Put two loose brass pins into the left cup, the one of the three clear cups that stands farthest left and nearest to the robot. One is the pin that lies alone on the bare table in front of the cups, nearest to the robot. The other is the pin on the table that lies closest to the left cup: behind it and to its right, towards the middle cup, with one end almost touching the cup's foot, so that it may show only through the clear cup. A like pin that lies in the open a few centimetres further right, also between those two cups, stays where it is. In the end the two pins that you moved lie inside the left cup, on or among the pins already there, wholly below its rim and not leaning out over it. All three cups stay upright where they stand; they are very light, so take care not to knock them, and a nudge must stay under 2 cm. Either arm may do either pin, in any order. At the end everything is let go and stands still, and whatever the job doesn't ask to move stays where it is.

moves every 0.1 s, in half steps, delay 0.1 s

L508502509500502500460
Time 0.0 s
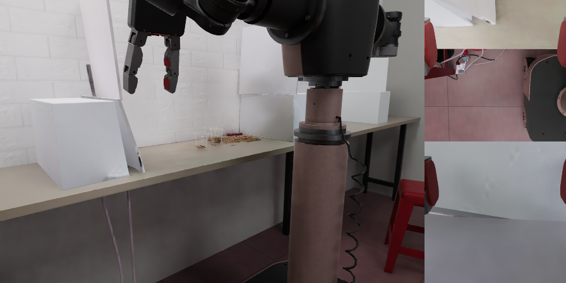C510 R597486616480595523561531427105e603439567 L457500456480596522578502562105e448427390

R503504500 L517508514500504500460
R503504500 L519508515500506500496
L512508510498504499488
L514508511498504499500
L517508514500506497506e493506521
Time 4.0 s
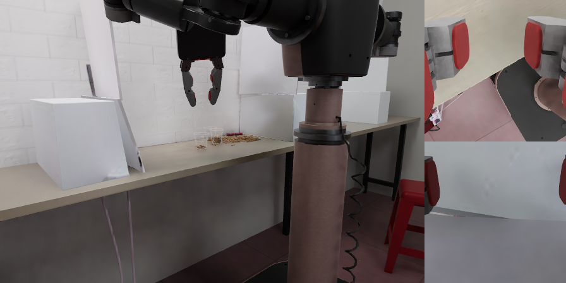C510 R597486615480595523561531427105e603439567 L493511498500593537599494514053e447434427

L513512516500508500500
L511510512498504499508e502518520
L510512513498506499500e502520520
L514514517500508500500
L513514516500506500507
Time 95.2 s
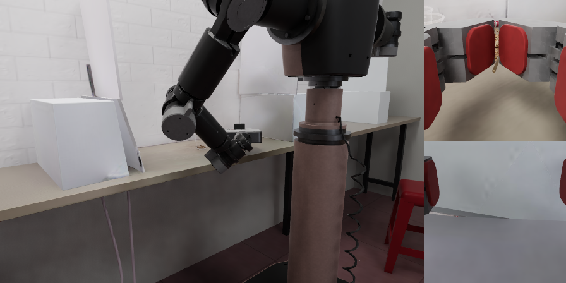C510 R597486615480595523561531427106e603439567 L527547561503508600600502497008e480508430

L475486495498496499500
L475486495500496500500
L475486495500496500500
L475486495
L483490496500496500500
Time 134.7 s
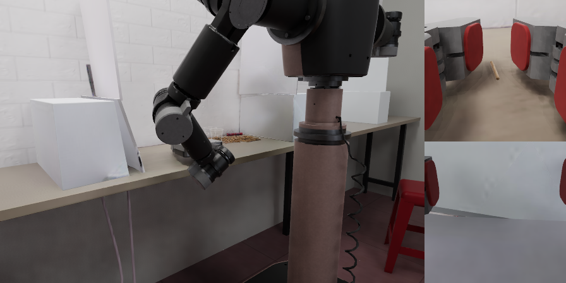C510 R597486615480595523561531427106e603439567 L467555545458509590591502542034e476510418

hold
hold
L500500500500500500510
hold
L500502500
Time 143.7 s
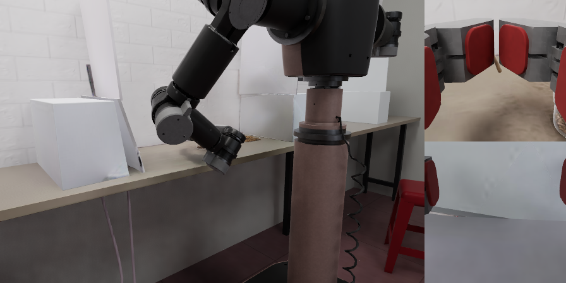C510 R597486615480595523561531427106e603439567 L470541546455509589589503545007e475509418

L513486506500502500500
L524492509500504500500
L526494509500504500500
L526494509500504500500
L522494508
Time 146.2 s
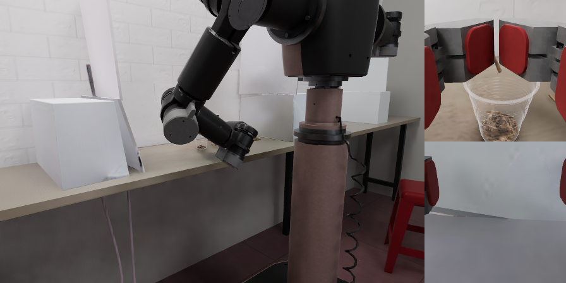C510 R597486615480595523561531427106e603439567 L488539553463508592593503537007e479510425

L504504501
L503504500
hold
L500504500
L502506501
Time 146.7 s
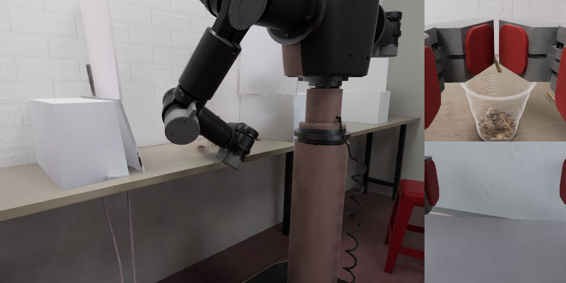C510 R597486615480595523561531427106e603439567 L488540553463509592593503537007e480510425

L500504500
L500504500
L500506500
L500506500
hold
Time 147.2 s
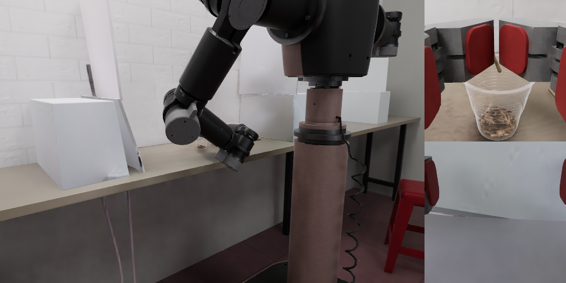C510 R597486615480595523561531427106e603439567 L488541553463509592593503537007e480510425

hold
hold
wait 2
L503498500500502500540
L503498500500502500540
L500486500500500500540
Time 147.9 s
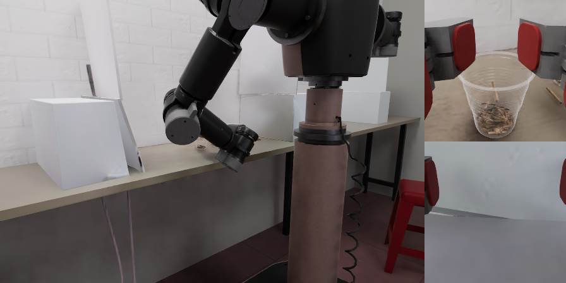C510 R597486615480595523561531427106e603439567 L489542553463509593593502537048e480510425

L498476499500500500540
L498478499501500498540
L496480489500500500526
L495482481500500500510
L495484478
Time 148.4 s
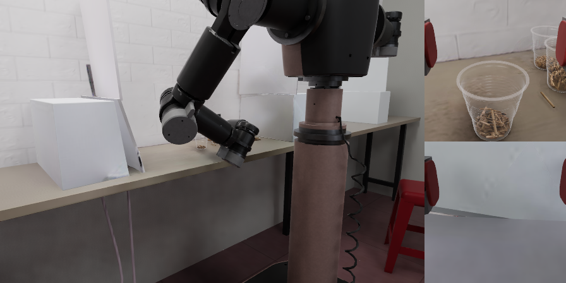C510 R597486615480595523561531427106e603439567 L489537551464509593593502536106e478509423

L495482478
L496488486
L496494483
L496494476
L496494473
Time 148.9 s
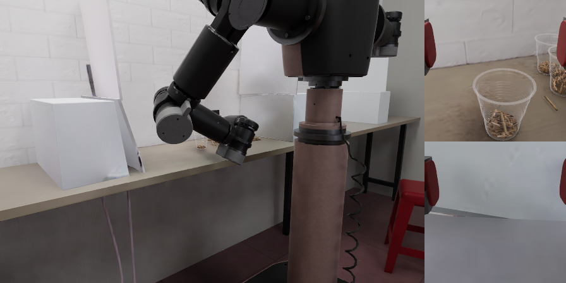C510 R597486615480595523561531427106e603439567 L488533546464509593593502536106e475509420

L495496475
L495496478
L497498485
L497498485
L497496485
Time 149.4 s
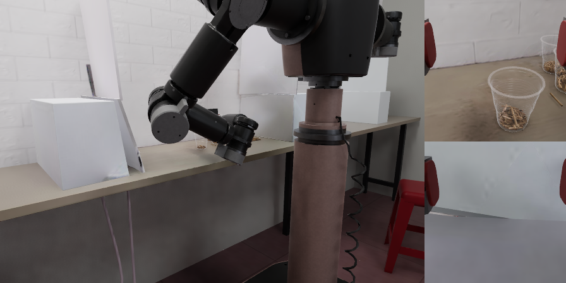C510 R597486615480595523561531427106e603439567 L486532540464509593593502536106e473509415

L497496485
L497496485
L496498486
L496498489
L498498490
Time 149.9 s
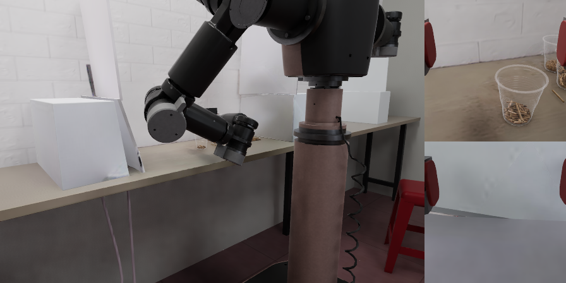C510 R597486615480595523561531427106e603439567 L486531537464509593593502536106e472508413

L498498490
L498498490
L499498492e495496503
L498500496e495496506
L500498497
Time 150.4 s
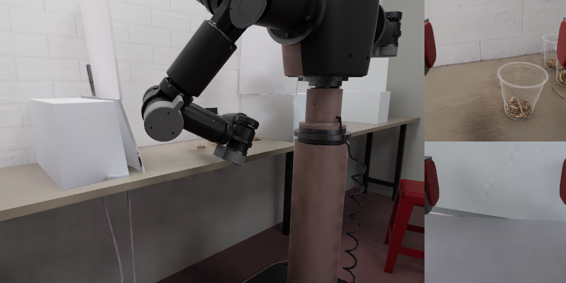C510 R597486615480595523561531427106e603439567 L487531535465509593593502535106e471508411

L499498494
L499500494
L498500496
L498498496
L498498496
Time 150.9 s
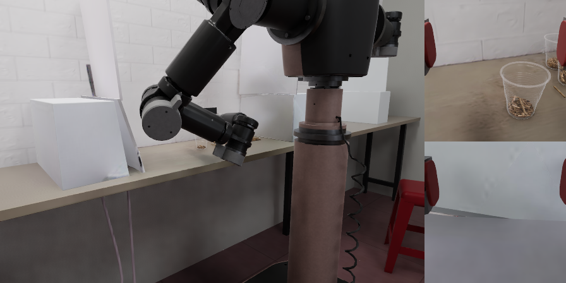C510 R597486615480595523561531427106e603439567 L485530534464509593593502536106e471508411

L498500496
L499500494
L499498494
L498498496
L498498496
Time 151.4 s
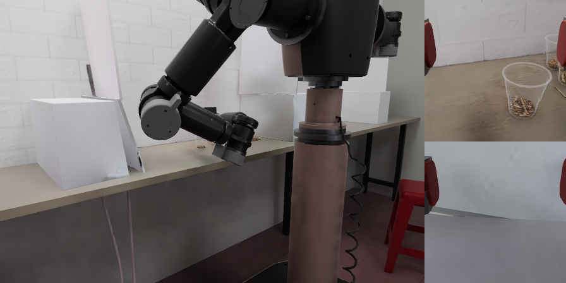C510 R597486615480595523561531427106e603439567 L485530532464509593593502536106e470508410

L499500494
L499500494
hold
hold
hold
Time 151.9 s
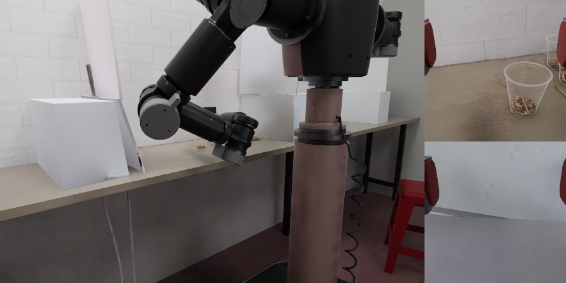C510 R597486615480595523561531427106e603439567 L485530532464509593593502536106e470507409

hold
hold
hold
hold
hold
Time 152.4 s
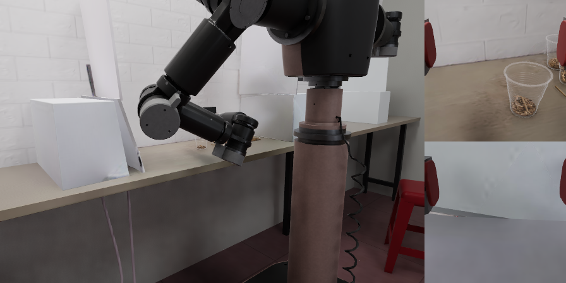C510 R597486615480595523561531427106e603439567 L485530532464509593593502536106e470507409

hold
hold
hold
hold
hold
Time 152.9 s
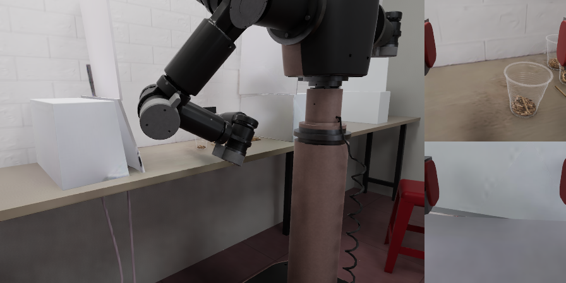C510 R597486615480595523561531427106e603439567 L485530532464509593593502536106e470507409

done
